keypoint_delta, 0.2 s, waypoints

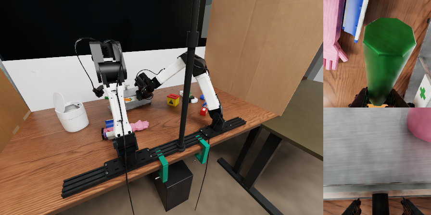R -157 419 849, -44 64 63, 82 1 57, 36. L -258 335 674, 15 98 10, -58 1 81, 15. Camera 528, 0 51 86, 100 0 0

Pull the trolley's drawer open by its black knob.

R500500500496500497503500502 L500500500509500488492500512
